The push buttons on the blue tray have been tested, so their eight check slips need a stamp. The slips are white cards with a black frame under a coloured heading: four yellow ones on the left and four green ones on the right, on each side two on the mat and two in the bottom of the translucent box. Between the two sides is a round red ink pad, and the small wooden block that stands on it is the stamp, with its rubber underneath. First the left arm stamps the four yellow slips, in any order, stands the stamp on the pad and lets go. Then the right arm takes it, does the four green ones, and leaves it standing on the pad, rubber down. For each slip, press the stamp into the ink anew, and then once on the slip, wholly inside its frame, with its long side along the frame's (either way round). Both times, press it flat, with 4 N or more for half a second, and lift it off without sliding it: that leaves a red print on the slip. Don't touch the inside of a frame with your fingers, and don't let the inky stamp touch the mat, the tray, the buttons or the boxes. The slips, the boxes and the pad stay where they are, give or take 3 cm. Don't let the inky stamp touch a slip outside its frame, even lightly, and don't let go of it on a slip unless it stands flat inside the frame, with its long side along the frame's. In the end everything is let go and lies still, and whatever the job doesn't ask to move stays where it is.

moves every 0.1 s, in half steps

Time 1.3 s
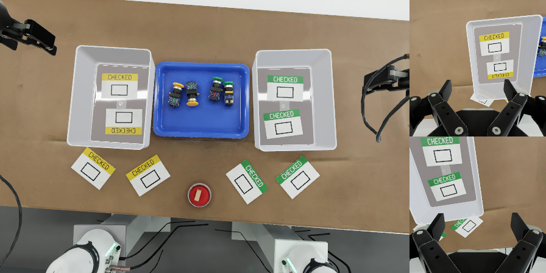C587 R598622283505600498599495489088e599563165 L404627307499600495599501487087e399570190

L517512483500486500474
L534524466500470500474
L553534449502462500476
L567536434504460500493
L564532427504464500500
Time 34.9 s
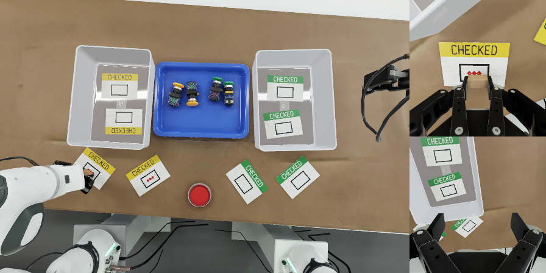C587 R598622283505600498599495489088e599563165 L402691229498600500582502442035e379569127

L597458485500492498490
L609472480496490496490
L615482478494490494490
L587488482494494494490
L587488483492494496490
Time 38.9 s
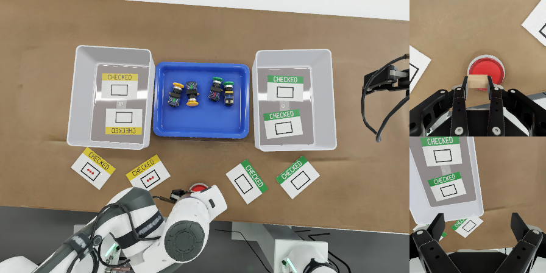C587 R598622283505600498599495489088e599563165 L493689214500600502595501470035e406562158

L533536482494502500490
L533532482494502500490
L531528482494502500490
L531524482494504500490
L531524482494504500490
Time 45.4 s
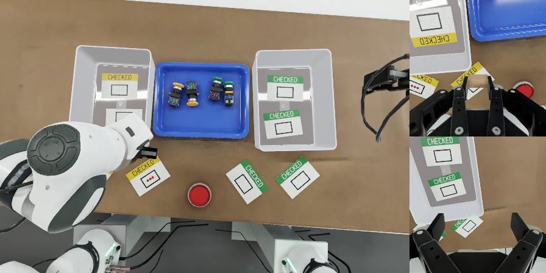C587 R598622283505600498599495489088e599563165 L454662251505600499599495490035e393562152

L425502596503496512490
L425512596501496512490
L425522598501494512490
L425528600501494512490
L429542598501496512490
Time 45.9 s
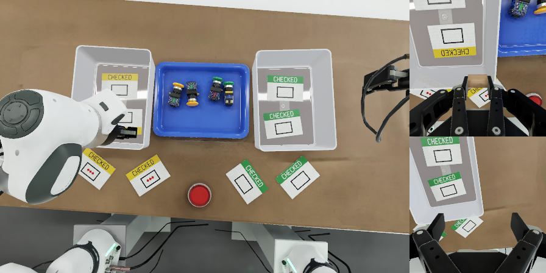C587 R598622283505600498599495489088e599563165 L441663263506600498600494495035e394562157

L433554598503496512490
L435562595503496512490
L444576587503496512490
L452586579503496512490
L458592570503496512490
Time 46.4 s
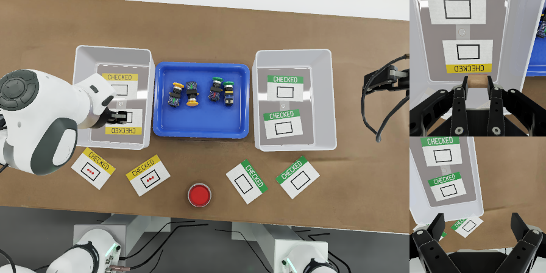C587 R598622283505600498599495489088e599563165 L432674273504600498600496501035e398562167

L471570556503498510490
L478568547503500510490
L484564539502502508490
L486562535502504508490
L486560531502504506490
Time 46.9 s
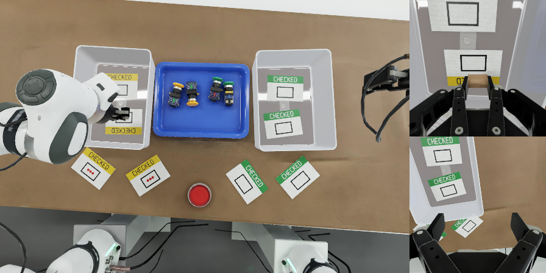C587 R598622283505600498599495489088e599563165 L429685277503600499600498502035e401564174

L485556529502504506490
L487544525502504506490
L491540520
L491536518
L493536518
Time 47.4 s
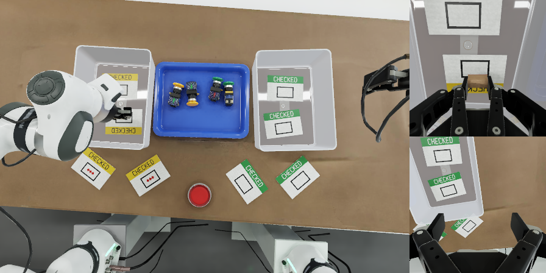C587 R598622283505600498599495489088e599563165 L429690278501600499600499502035e403565178

L493538516
L493540516
L493538516
L493532516
L495526516
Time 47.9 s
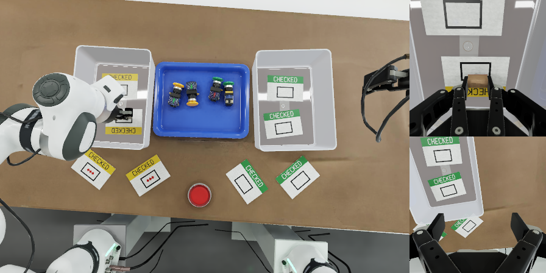C587 R598622283505600498599495489088e599563165 L429693278501600499600499502035e403566180

L495522516
L495520516
L495520516
L495520516
L495518514
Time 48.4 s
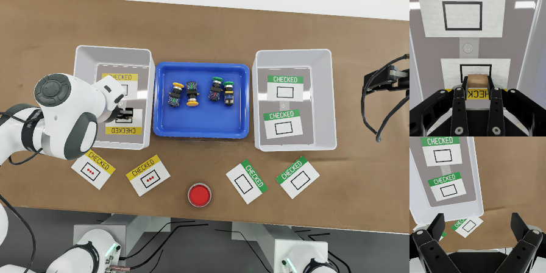C587 R598622283505600498599495489088e599563165 L428694279501600499600499501035e404566181

L495514512
L497506510
L498498508
L500494508
L500492506
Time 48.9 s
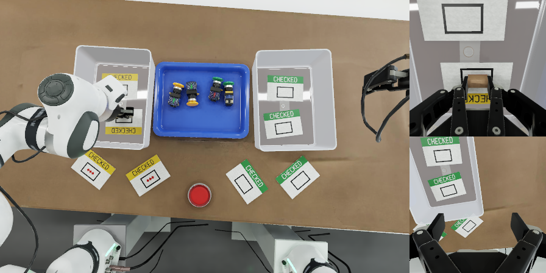C587 R598622283505600498599495489088e599563165 L428696280500600500600500501035e404567182

L500496502
hold
L498500496
L498500496
L498500496
L498500496
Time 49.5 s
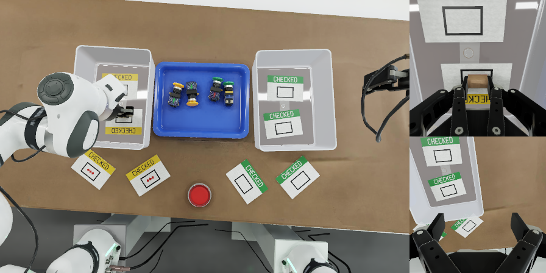C587 R598622283505600498599495489088e599563165 L428695280500600500600500500035e404567182

hold
hold
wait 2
L500506500
L500514500
L500520500
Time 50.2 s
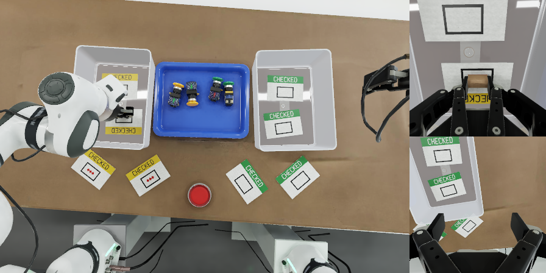C587 R598622283505600498599495489088e599563165 L428696280500600499600500500035e405567183

L500524500
L502528502500498498490
L502528504
L502538500500498498490
L502548498498498498490
L500548494
L500548492
L500548492
L500548492
L500548492
L500548492
L500548492
L500548492
L500498492500498498490
L500450492502498498490
L503408490
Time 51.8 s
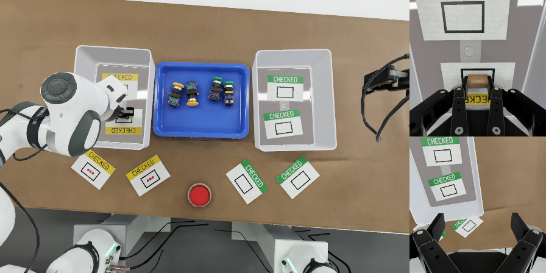C587 R598622283505600498599495489088e599563165 L428696280499600498600501500035e404567182

L507366486
L522348469
L538346452
L560370429
L578394412
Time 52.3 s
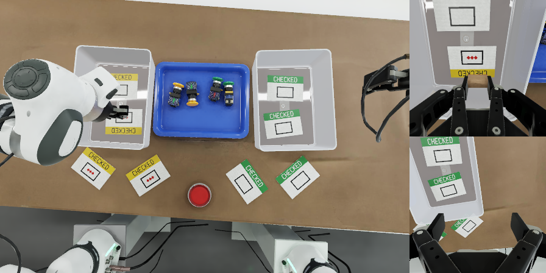C587 R598622283505600498599495489088e599563165 L433671275499600498600501500035e399563169

L581430410
L577458410
L568478412
L564494413
L562500413
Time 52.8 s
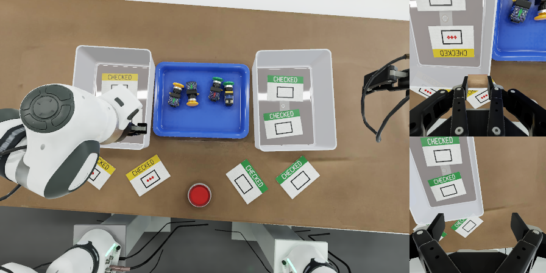C587 R598622283505600498599495489088e599563165 L447662263499600498600501500035e397562160

L561502411
L563506409
L563510409
L565514409502498494490
L565520411502498494490
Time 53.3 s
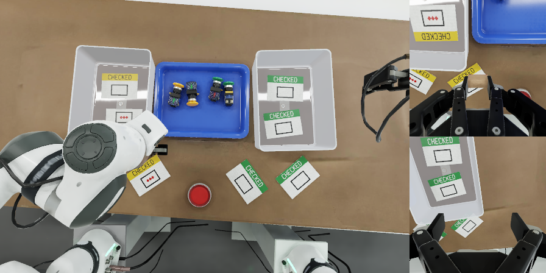C587 R598622283505600498599495489088e599563165 L461664249496600499600504499035e397562156

L568522412502496492490
L570526416501496490490
L572530416501496490490
L572532416501496488490
L572536416499494488490
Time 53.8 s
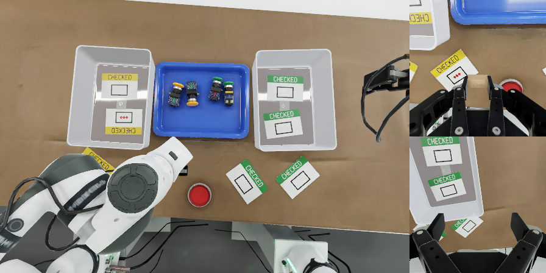C587 R598622283505600498599495489088e599563165 L473668236495600500600505498035e398562154

L570540416499494488490
L570544418497494488490
L570548422497494490490
L572554424497494490490
L572560426495494490490
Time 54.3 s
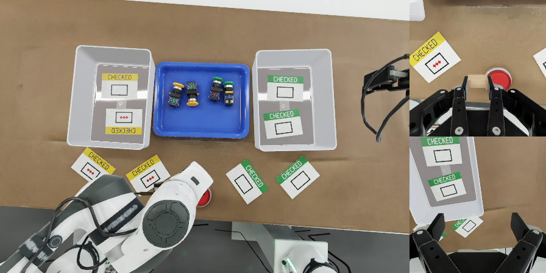C587 R598622283505600498599495489088e599563165 L485675224496600502600504498035e401562154

L570562428495496490490
L551548445495494490490
L542548454495494490490
L534546460495494490490
L532546460496494492490
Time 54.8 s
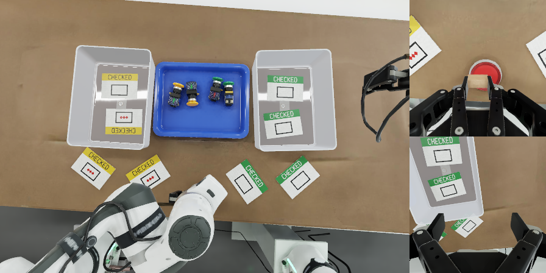C587 R598622283505600498599495489088e599563165 L493683217497600501600503498035e406562158

L530546460496494492490
L526540465496494492490
L519530473498494492490
L511528479498494492490
L507526484498494492490
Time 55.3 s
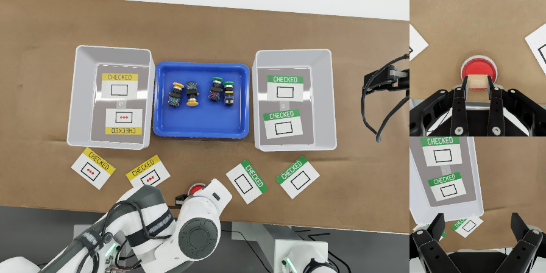C587 R598622283505600498599495489088e599563165 L496688213497600500600503498035e409563160

L505526486500494494490
L503528486500494494490
L503530486500496494490
L503528488500496494490
L501522488500496494490
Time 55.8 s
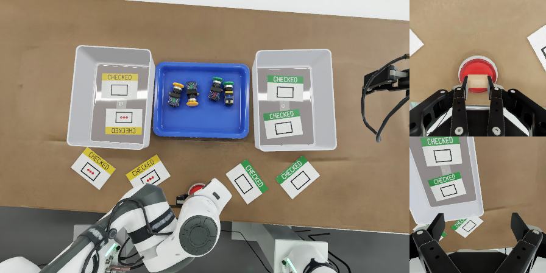C587 R598622283505600498599495489088e599563165 L497691213498600499600502499035e410563162

L501516490500496494490
L501512490502496494490
L501510490502496494490
L501510490502496494490
L499510490502496494490
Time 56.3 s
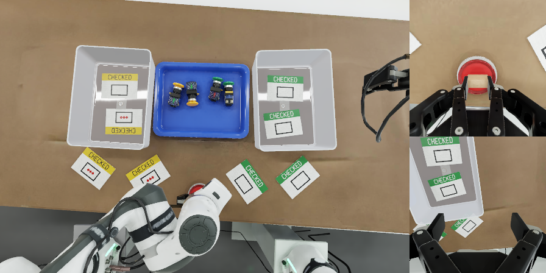C587 R598622283505600498599495489088e599563165 L497692213499600499600501499035e411563162

L497508490
L497504490
L498498494
L500494496
L500492498
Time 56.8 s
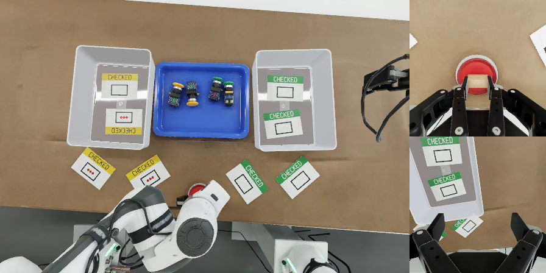C587 R598622283505600498599495489088e599563165 L497694212500600500600500500035e411563162

L498492498
L498492498
L498494498
L496498498
hold
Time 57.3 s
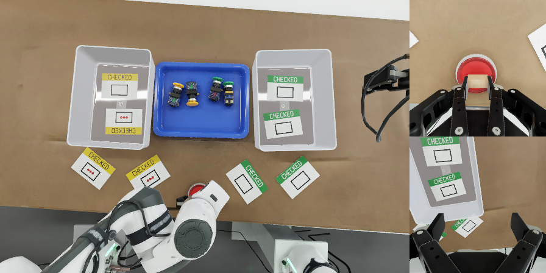C587 R598622283505600498599495489088e599563165 L497693211501600500600499501035e410563161

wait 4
L500506500
L500512500
L500520500
L502524502498500502490
L506530504
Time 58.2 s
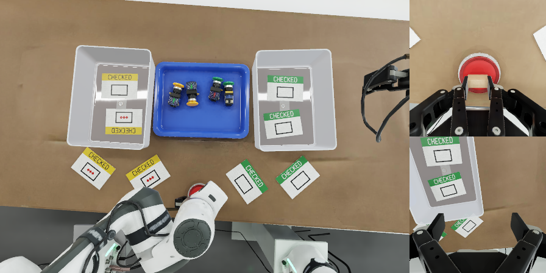C587 R598622283505600498599495489088e599563165 L496694211500600500600500501035e410563161

L508534506
L506540504498502502490
L504546504
L502544502
L500544502
L500544502
L500544502
L500544502
L500544502
L500544502
L500544502
L500496502
L500446502500502500490
L479416527
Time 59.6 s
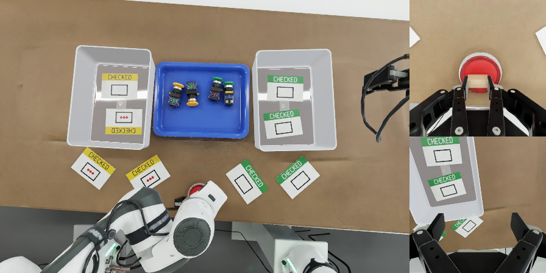C587 R598622283505600498599495489088e599563165 L495693211500600499600500501035e409563161

L461390556
L448398573
L442418579
L444440577
L463466558
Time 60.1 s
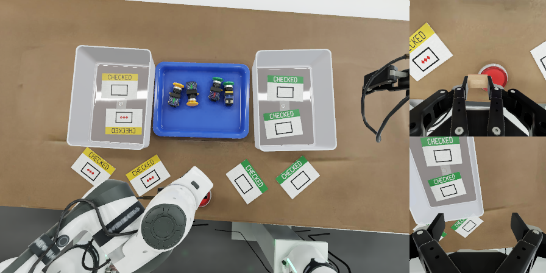C587 R598622283505600498599495489088e599563165 L485677222501600500600499500035e400562154

L465472558
L463472564
L454466574
L461468564
L457468566
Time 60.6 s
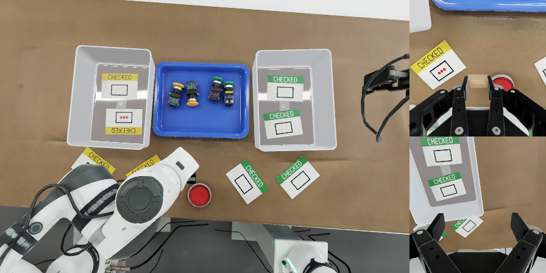C587 R598622283505600498599495489088e599563165 L478673232502600499600498500035e398562154

L454468570
L446466579
L455472568
L452474573
L448474577502500506490
